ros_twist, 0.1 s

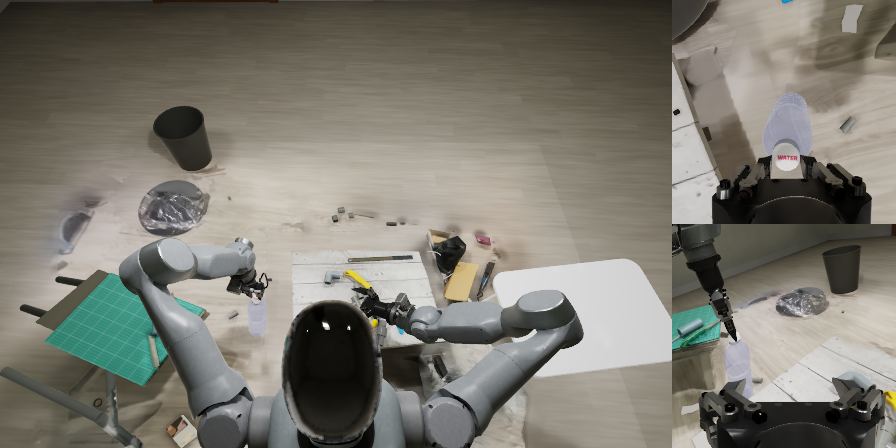R 420 -15 164, 41 82 -40, 82 -53 -23, 96. L 447 302 95, -1 -1 -100, 25 97 -1, 30. Camera -96 -15 1413, 55 2 -84, 2 -100 -1

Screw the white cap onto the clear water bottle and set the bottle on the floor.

right_twist: {linear: {x: 0.000, y: 0.000, z: 0.000}, angular: {x: 0.00, y: 0.00, z: 0.00}}
right_gripper: {position: 0.097}
left_twist: {linear: {x: -0.008, y: 0.001, z: -0.227}, angular: {x: 0.00, y: 0.00, z: 0.00}}
left_gripper: {position: 0.000}
